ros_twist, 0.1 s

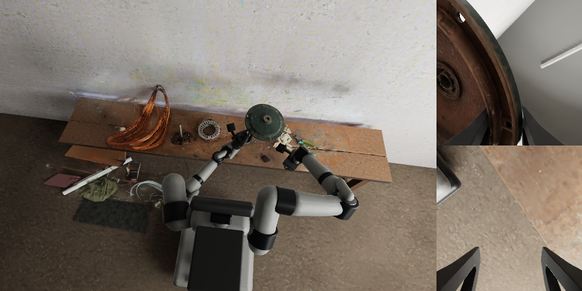R 377 -345 111, 6 7 -100, 82 -58 1, 51. L 453 -108 302, 23 -47 85, -61 62 50, 24. Camera -155 10 1281, 46 3 -89, 10 -99 2

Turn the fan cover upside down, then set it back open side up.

right_twist: {linear: {x: 0.000, y: 0.000, z: 0.000}, angular: {x: 0.00, y: 0.00, z: 0.00}}
right_gripper: {position: 0.052}
left_twist: {linear: {x: 0.023, y: 0.019, z: -0.073}, angular: {x: 0.82, y: -0.91, z: 0.18}}
left_gripper: {position: 0.000}
